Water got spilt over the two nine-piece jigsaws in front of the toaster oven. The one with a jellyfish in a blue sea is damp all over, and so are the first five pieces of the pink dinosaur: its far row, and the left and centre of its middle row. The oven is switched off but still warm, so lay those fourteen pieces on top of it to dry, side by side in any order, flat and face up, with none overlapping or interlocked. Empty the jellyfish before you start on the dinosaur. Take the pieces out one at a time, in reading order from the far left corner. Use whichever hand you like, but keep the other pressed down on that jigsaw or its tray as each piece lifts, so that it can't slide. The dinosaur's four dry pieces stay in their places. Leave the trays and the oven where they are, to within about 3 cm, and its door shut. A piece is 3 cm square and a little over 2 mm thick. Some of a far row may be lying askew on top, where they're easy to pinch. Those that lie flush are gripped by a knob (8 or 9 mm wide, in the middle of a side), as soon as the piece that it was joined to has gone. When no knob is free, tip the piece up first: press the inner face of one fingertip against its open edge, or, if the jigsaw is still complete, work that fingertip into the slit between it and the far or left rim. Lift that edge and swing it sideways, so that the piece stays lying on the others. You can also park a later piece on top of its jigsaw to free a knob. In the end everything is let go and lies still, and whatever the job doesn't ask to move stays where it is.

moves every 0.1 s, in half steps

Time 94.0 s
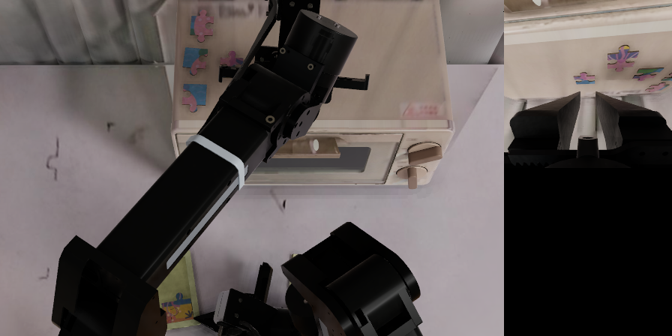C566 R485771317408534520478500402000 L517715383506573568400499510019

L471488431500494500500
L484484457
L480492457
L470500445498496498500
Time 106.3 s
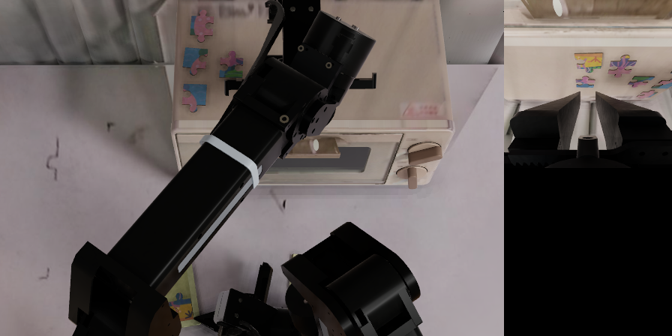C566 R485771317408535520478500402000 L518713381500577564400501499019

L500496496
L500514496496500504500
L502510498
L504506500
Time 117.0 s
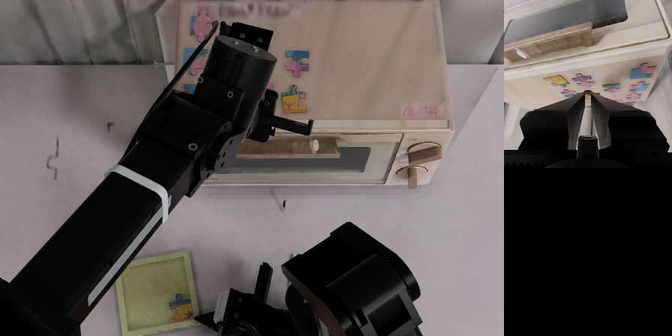C566 R485771317408535520478500402000 L504714373517577561403501526007

L507504560506474502493
L508508556504474502493
L509504570506470500493
L505504558506474500493
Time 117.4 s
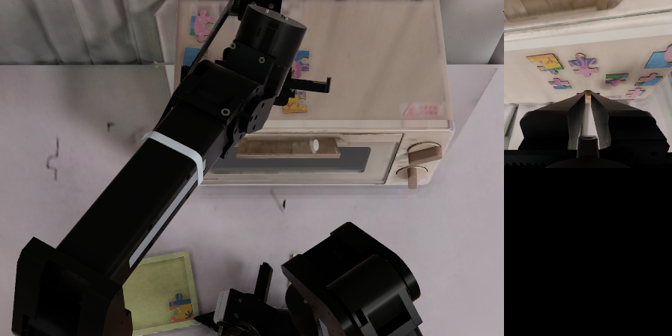C566 R485771317408535520478500402000 L507716384509577563401501512007

L500518538504478502493
L502520536504480502493
L501524528504486502493
L495528514504492502493
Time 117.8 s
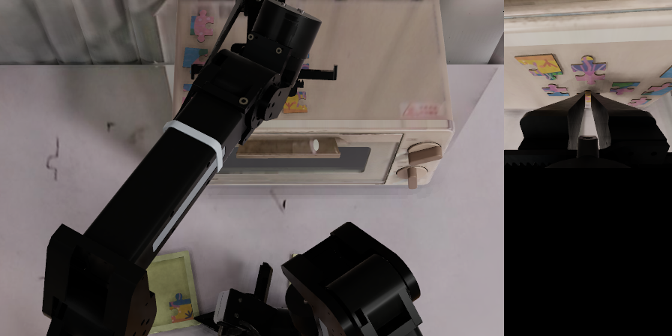C566 R485771317408535520478500402000 L509721389504578563400501505007

L494512510506494502493
L494502510506494502493
L494502508504494502514
L494502508504494502513
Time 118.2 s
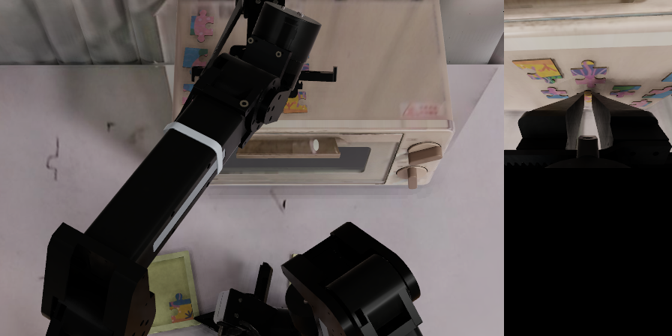C566 R485771317408535520478500402000 L509721389504577564400501505014

L494494508504494502510
L494486508504494502500
L496462506
L496442506
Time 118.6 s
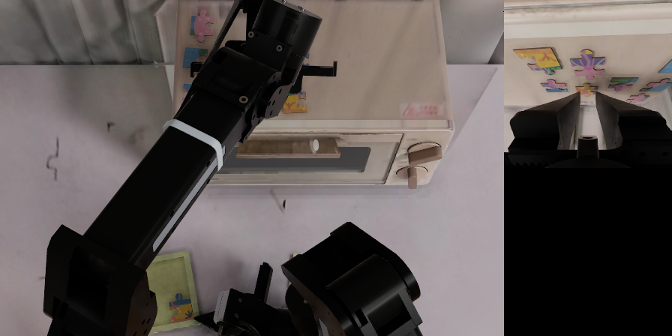C566 R485771317408535520478500402000 L508717389503577564400501504019

L496458504
L496486502
L496502502
L498500506
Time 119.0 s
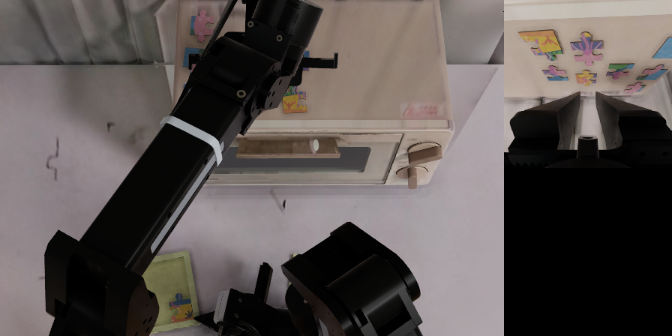C566 R485771317408535520478500402000 L508714389502577564400500504019

L500496506
L500494506
L500496506
L500496506
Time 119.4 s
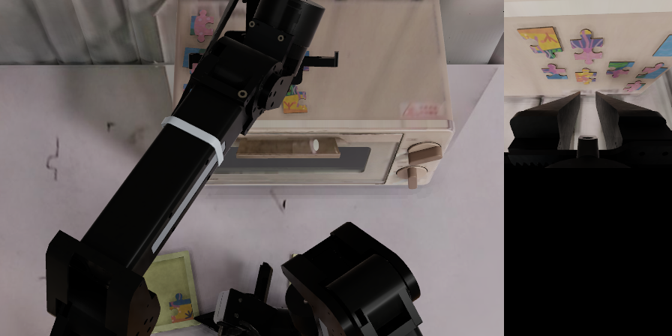C566 R485771317408535520478500402000 L508714389502576565400500503019

L500498504
hold
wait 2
L493498470494498500500
L487496441490498500500
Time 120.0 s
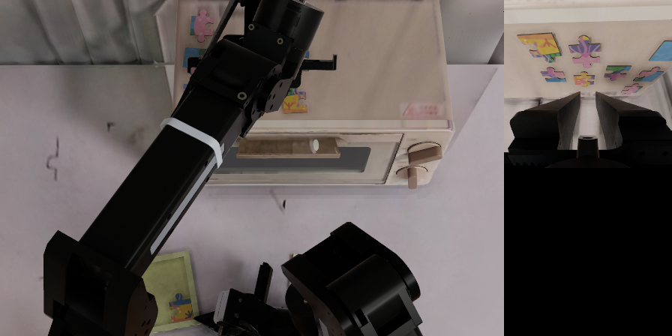C566 R485771317408535520478500402000 L507714386500578563400499502019

L485490423488496499500
L494488452494498498500
L490496452492496498500
L481504437488496499500
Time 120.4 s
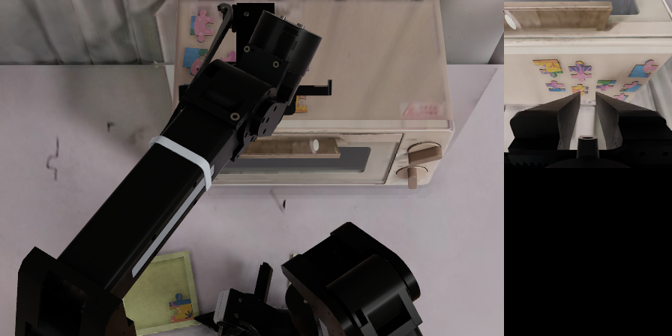C566 R485771317408535520478500402000 L504713376499581559400500499019

L481500421486496499500
L490496448490498498500
L486508449488496497500
L475518437486496497500
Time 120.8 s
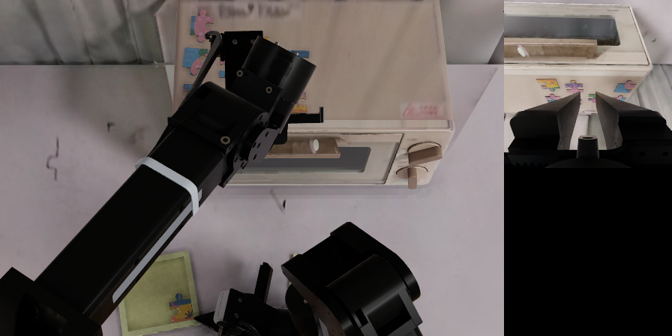C566 R485771317408535520478500402000 L501714365498585553400500496019

L471518423484496497500
L486506451490498498500
L482518457488498497500
L470532447486496497500
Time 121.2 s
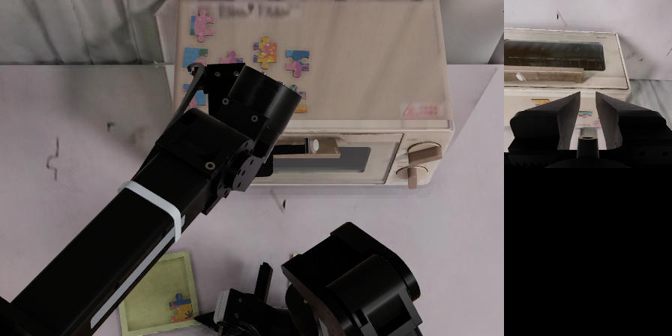C566 R485771317408535520478500402000 L497717354497588547400500494019

L463538436484496497500
L478520461490496496500
L477524467490498496500
L468536463488498495500
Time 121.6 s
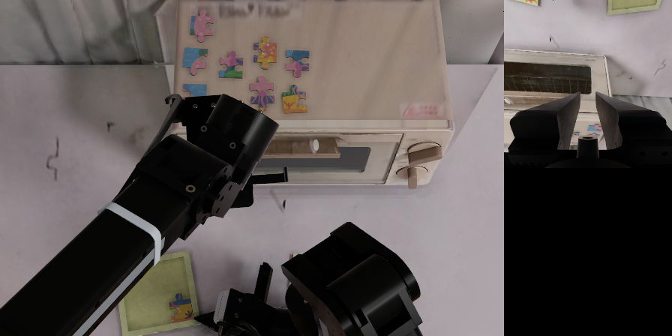C566 R485771317408535520478500402000 L491723346497592540400501492019

L460548452484496497500
L473530469490498498500
L475530471492498498500
L469538467490498496500
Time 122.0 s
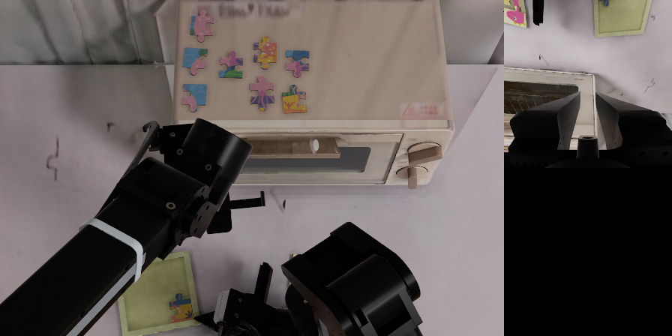C566 R485771317408535520478500402000 L485730340497594534401500489019

L460550460486496497500
L473532473490500498500
L477532473490500498500
L471540467490500496500
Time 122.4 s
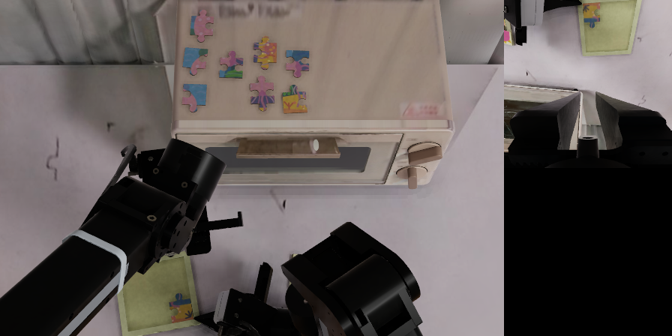C566 R485771317408535520478500402000 L478738335496596527401500486019

L462554458486498497500
L475534473490498498500
L491538478490498498500
L499556476486498495500
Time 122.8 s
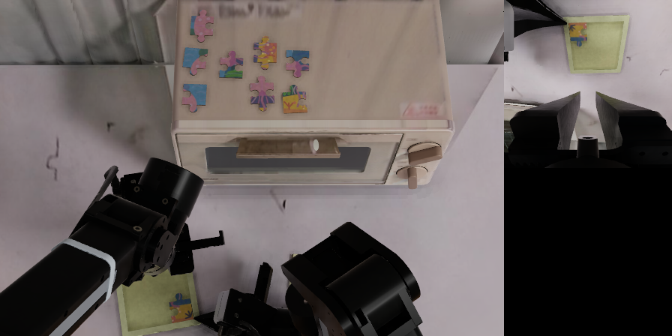C566 R485771317408535520478500402000 L474747330496598521401500484019

L494574466480496497500
L497546478488498497500
L515542489490498496500
L528546495490496496500
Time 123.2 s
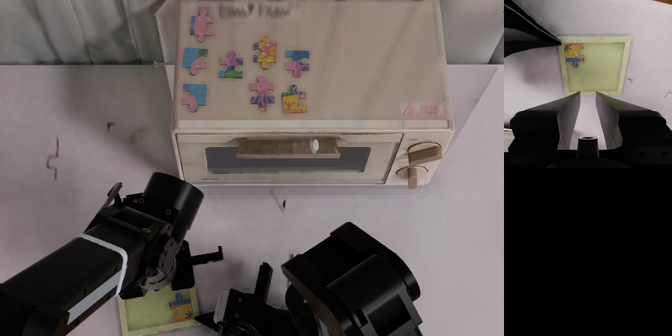C566 R485771317408535520478500402000 L474758327496599512402499481019

L530552491488496497500
L526540493490496498500
L518522495494498498500
L508520494
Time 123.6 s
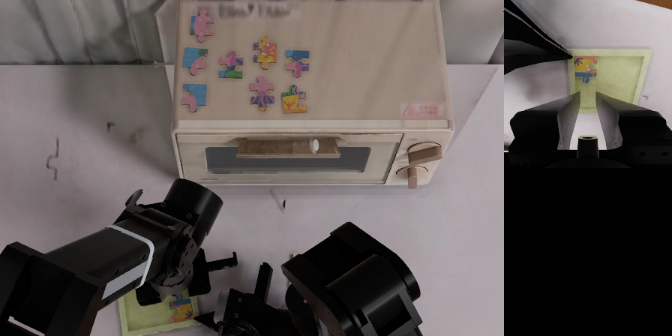C566 R485771317408535520478500402000 L478765326497600508402498480019

L504520496
L502522494
L500518492
L500516492
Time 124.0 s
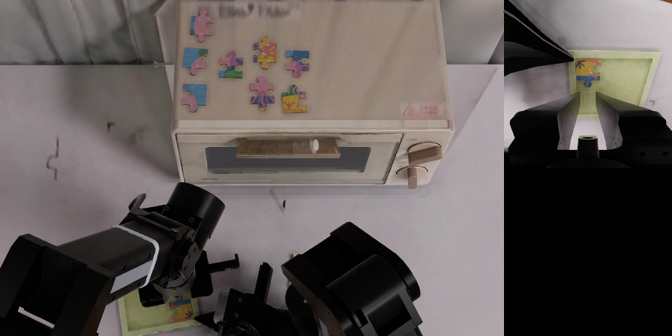C566 R485771317408535520478500402000 L478769327497600508402499480019

L500516492
L498516490
L498516490
L498510490
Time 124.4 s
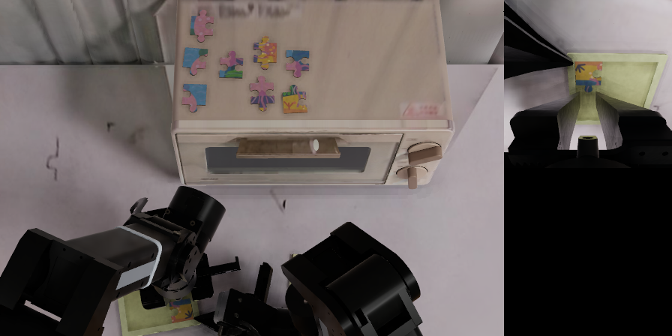C566 R485771317408535520478500402000 L478772327497600508402499480019

L498504490
L498500492
L498500490
L498500490
L498500490
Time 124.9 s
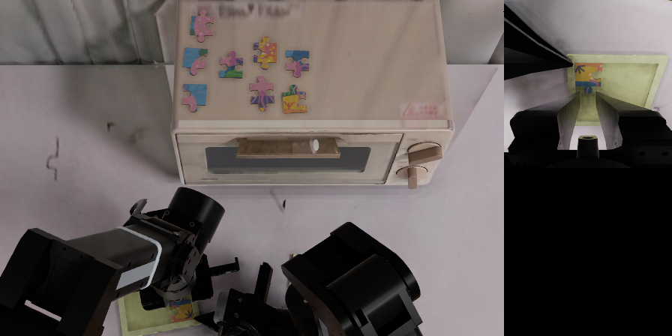C566 R485771317408535520478500402000 L478772327497600508402499480019

L498500492
L498500496
L498500496
hold
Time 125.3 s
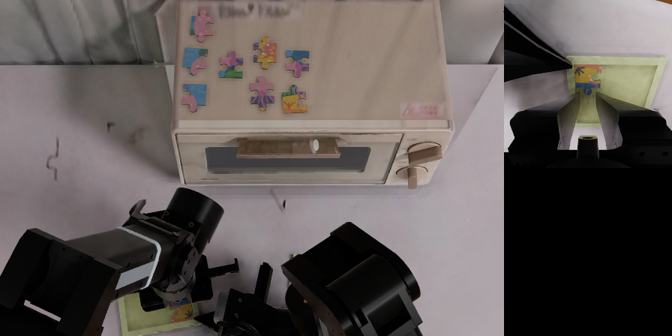C566 R485771317408535520478500402000 L478772326498600507402499480019

hold
hold
hold
L500500500500500500480
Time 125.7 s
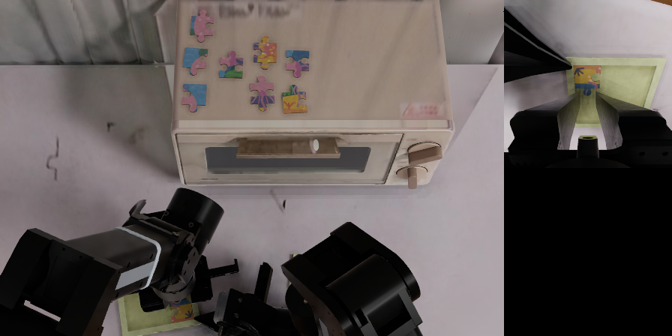C566 R485771317408535520478500402000 L478772326498600507402499480013

L500500500500500500480
L500500502500500500492
L500500502500500500493
L500500502500500500493
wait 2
L502498504
L502488504
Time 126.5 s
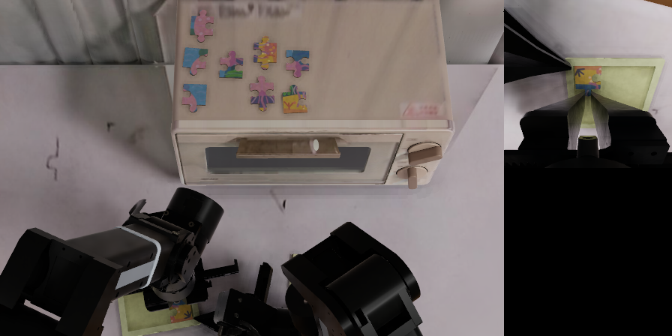C566 R485771317408535520478500402000 L478772326497600506402499480007

L502478502
L502480502
L502490502
hold
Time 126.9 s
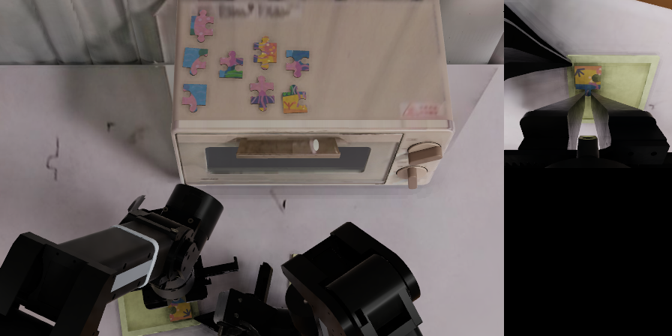C566 R485771317408535520478500402000 L478769326497600506402499480007

hold
L502498502
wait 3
L502474502
L500450502
L502430506504502500493
L502428504508502500493
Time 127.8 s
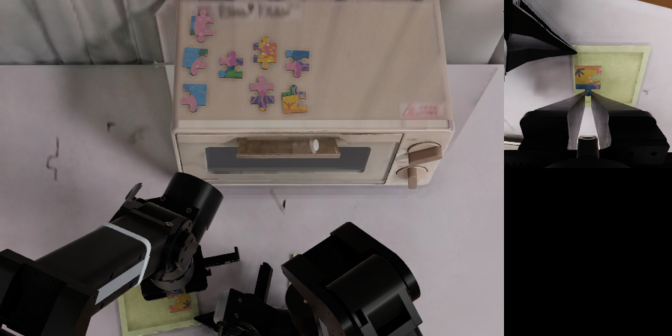C566 R485771317408535520478500402000 L479760327498600509402500481007

L502426502510504502493
L500450502506504502493
L503452514506504504493
L507446524508504504493
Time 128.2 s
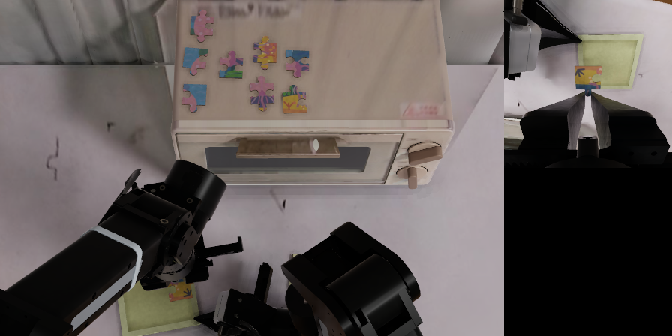C566 R485771317408535520478500402000 L480749329498599514401501483007

L514432535512506503493
L509454524508504502493
R500496500 L507458524506504504493
R500490500 L511450531508504504493
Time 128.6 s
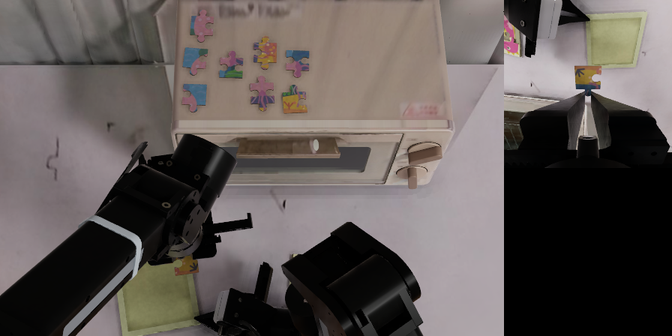C566 R486771317409535520478499402000 L483738335498598520401501485007

R500484500 L518440543512506505493
R498484498 L511460529508504504493
R496472498502496504500 L509462526506504504493
R494460498504494506500 L513454533508504504493
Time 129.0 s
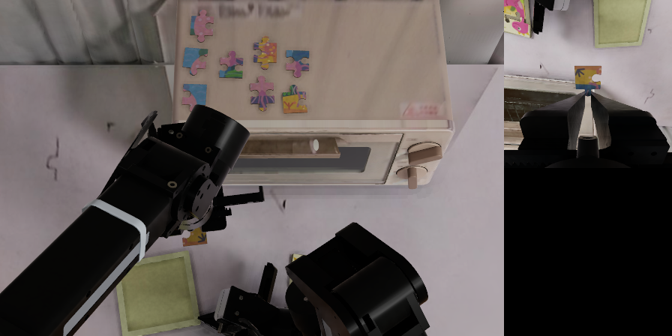C566 R487770317411539522475497403000 L486729341498597525401501488007

R492448500506494508500 L518440543512506503493
R486450499508492510500 L511460529508504502493
R498462500502500508520 L509464532506504504493
R510472500494510504520 L514460543508504504493
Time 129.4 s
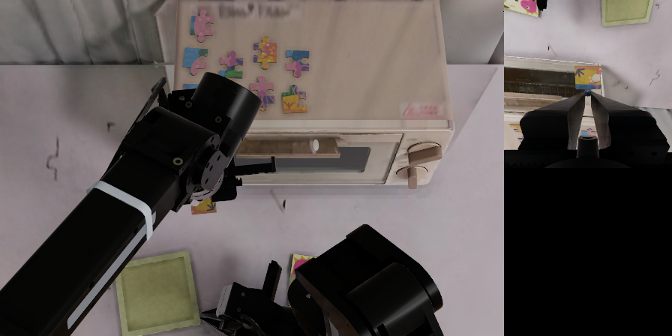C566 R489767317412542524472495404012 L489720348499595531400502491007

R516472505490514504514 L518450551512506505493
R518470509488518503500 L517460557512506505493
R520472507486520503500 L515474565512506505493
R514472507490516506500 L511486557508506504493
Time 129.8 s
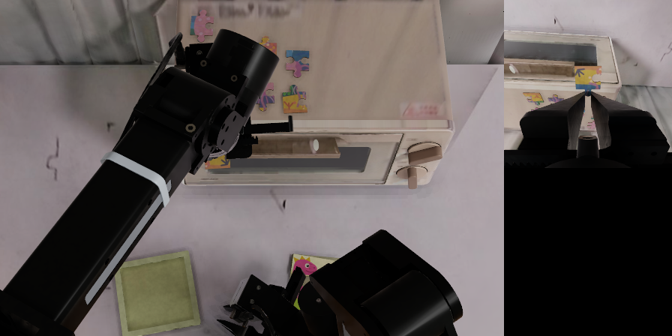C566 R495767318419550532457487411019 L494712359499592539400501495007

R516472509490516506500 L509496560508504504493
R520470509486520503500 L509500570510504504493
R510470508490514506500 L506506556508504502493
R512474509490516506500 L504508556508504502493
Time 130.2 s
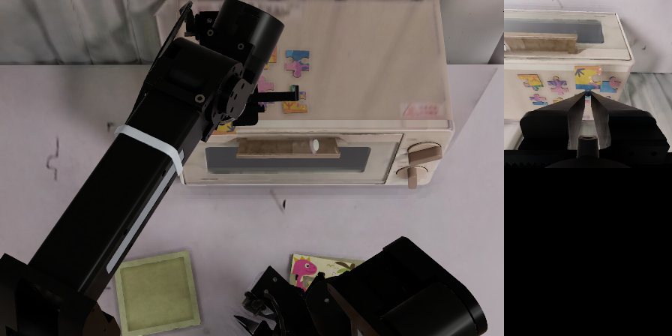C566 R501767319427557537443480420019 L496712370499590543400501497007

R518474509486520503500 L509506570512506503493
R510472510492516506500 L508508556508504502493
R511474513488518505500 L503520532
R519474513484522503500 L501528522504502502493
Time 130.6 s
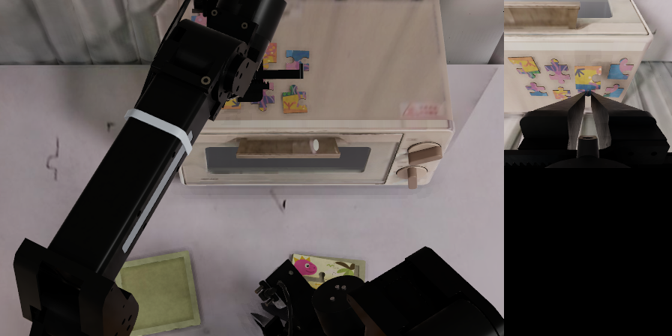C566 R507767319436565541431475433019 L497714379500588547400500499007

R525474515482528501500 L499534516
R528478511480530501500 L499534514
R527480513478530501500 L500524510
R527480515478530501500 L500528508
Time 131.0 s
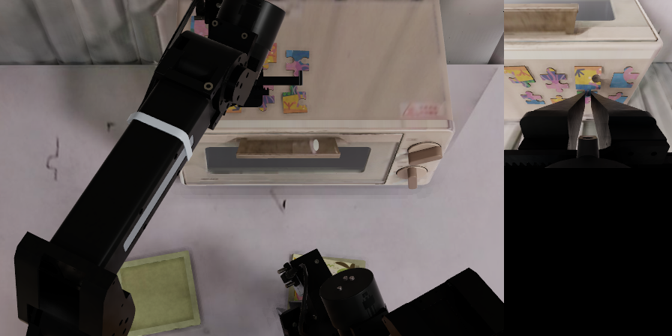C566 R517767320451576542416471454019 L497718380500587549400500500007

R525478517480530501500 L500526506
R525476519480530501500 L500526506
R525478521480530501500 L498526502496500502514
R525478521482532501500 L498524502496500502513
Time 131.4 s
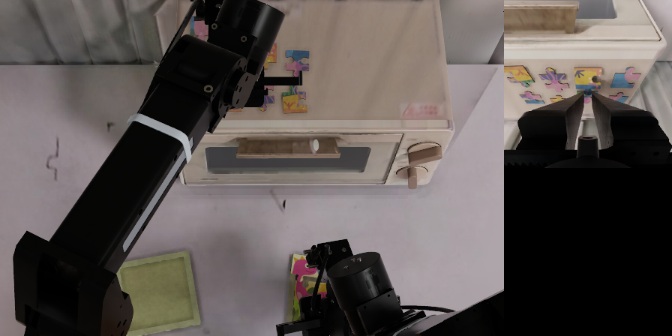C566 R526766321466586538406472479019 L497719380500587549400500500014

R523480521482532501500 L498514502496500502510
R523478523482532501500 L500494502
R525478525482532501500 L500466502
R525480523482532501500 L500448502
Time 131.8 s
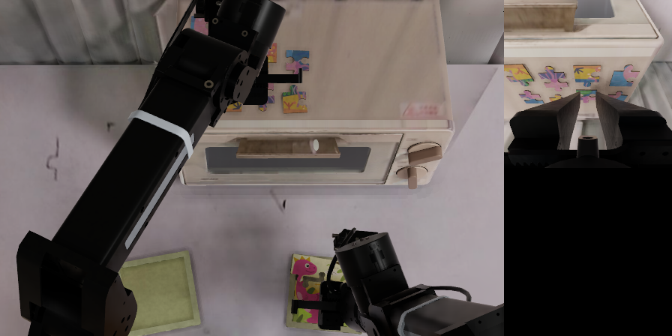C566 R534766321480594529403478504019 L497716381500587549400500500019

R525482523482534501500 L500464500
R525484523482534499500 L500494496
R527484525480534499500 L500510496
R527486525482534499500 L502508500
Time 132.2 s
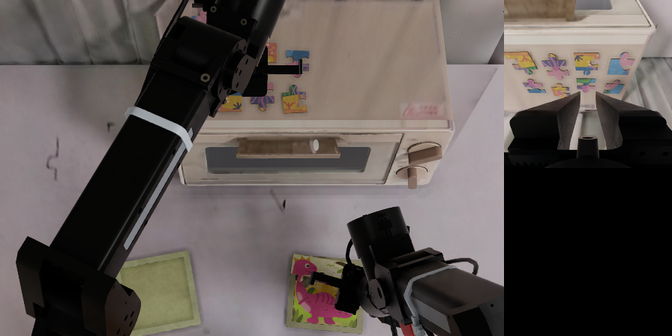C566 R543765322492598516405488529019 L497713380500588548400500500019

R525486523484532499500 L502504500
R519488523488528501500 L502504500
R511488525492522504500
R499488524498514506500
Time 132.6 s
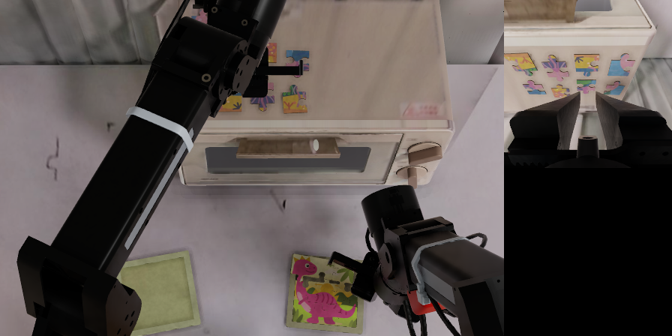C566 R549765323499600504411497545019 L497713380499588548400500500019

R495488524500512506500
R497490526502512506500
R499490528502512504500
R499490528502512504500
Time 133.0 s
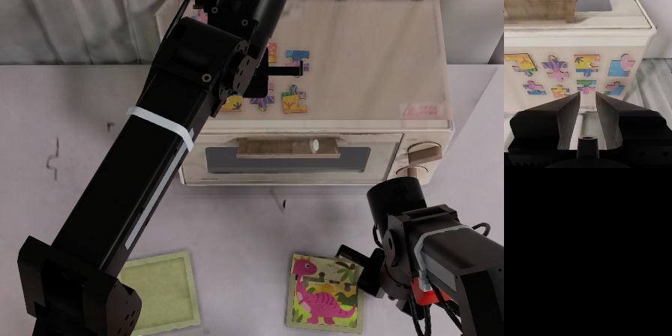C566 R552765323502600499414502551019 L497714380499588548400499500019

R499490528502514506500
R499490526502512506500
R491490526504508506500
R485492525508504508500
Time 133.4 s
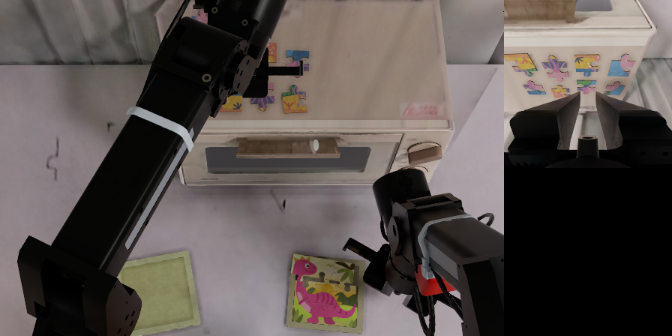C566 R554765323503600495417506555019 L497714380499588548400500500019

R485492525510502508500
R483492527510502508500
R483492527510502508500
R483492527510502508500
R485494519508500508500
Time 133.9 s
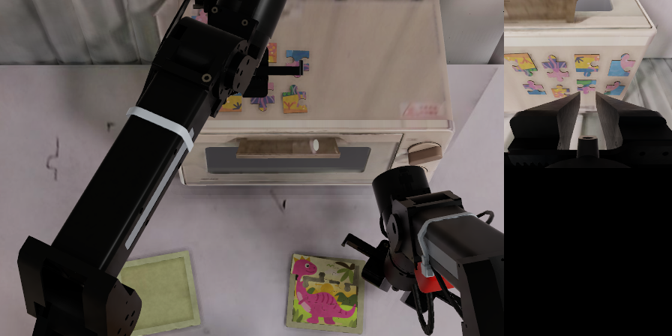C566 R553764325501600496417503556019 L497713380499588548400500500019

R489494514506500506500
R494496508
R498498506
hold
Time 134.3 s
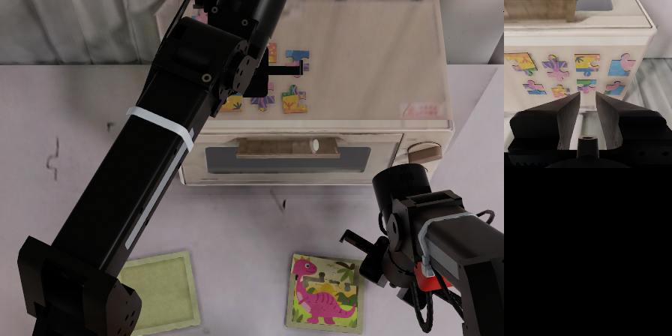C566 R552764326499600498417501556019 L497713380500588548400500500019

hold
hold
hold
L505498470506510496480
L511498442510518494480
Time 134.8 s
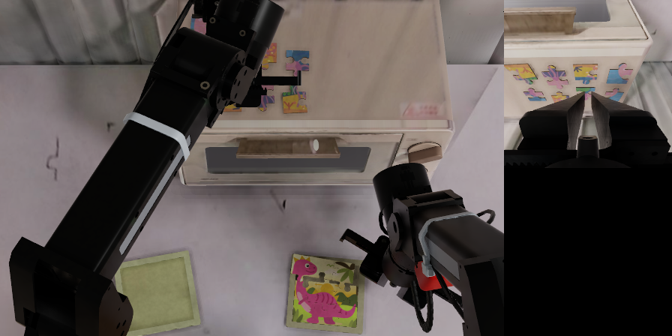C566 R552764326499600498417500556019 L497715376501588548400500502004

L519484439516524491492
L525484443521526489500
L519498437519528489500
L518502445516526491500
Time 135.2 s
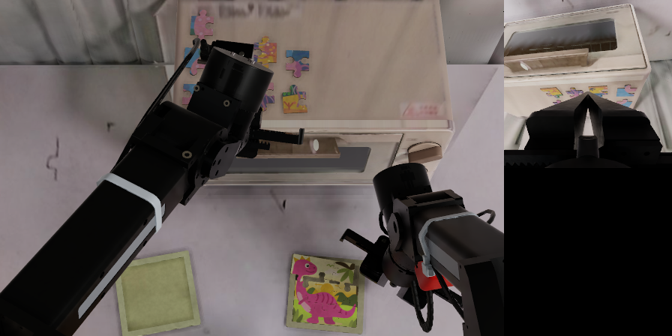C566 R552764326499600498417500556019 L500715363515583554402505518000

L520506449518526491500
L520514445518528491500
L518514451514524493500
L520518457516524491500
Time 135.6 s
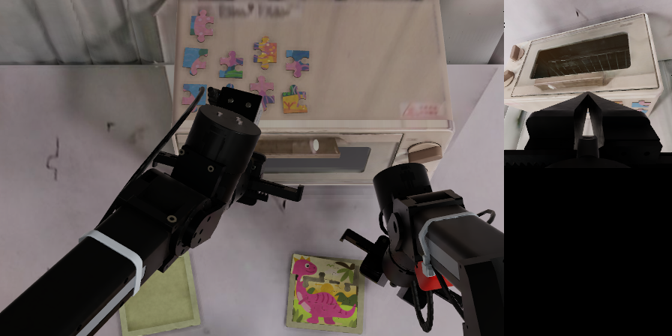C566 R552764326499600498417500556019 L503719353527577558406508533000

L520528453519528489500
L518528457516526491500
L520530463518524491500
L522536463520526491500
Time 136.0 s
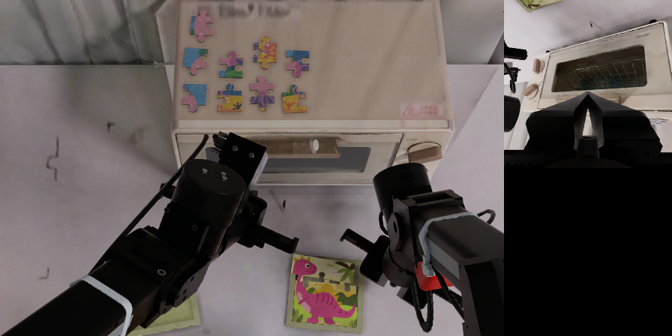C566 R552764326499600498417500556019 L506727344540570559413510548000

L522540461516526491500
L522540463516526491500
L522544463519526489500
L520546463518526491500
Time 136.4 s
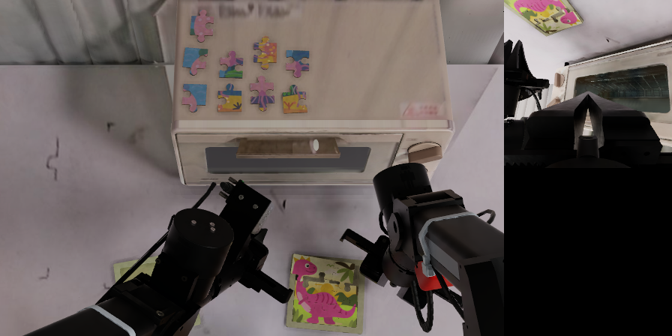C566 R552764326499600498417500556019 L509738336552563557422510561000

L522544463519526489500
L524544463521526489500
L522544461519526489500
L522540461521526489500
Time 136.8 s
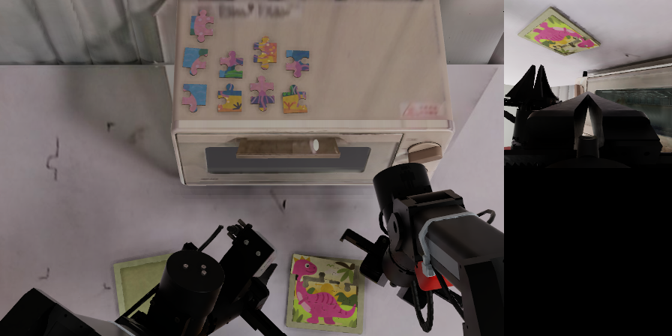C566 R552764326499600498417500556019 L512750328564556553432508573000

L522542459521528489500
L520540459519526489500
L518536463519524489500
L515528467517522489500
